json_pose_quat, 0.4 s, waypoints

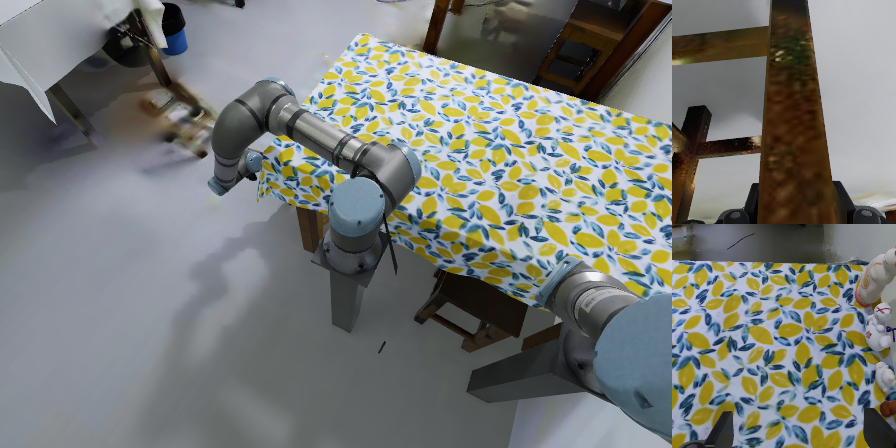R 370 -226 1163, 50 -1 -87, 2 -100 3, 87. L 436 840 301, 59 -39 -71, 56 83 1, 51. Camera -374 164 1557, 44 22 -87, 45 -89 0
{"right": {"position": [0.370, -0.226, 1.163], "rotation": [0.010, 0.966, 0.015, 0.256], "gripper": 0.087}, "left": {"position": [0.436, 0.840, 0.301], "rotation": [0.368, 0.275, 0.881, -0.108], "gripper": 0.051}}

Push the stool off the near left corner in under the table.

{"right": {"gripper": 0.088}, "left": {"position": [0.440, 0.822, 0.301], "rotation": [0.358, 0.343, 0.858, -0.136], "gripper": 0.008}}
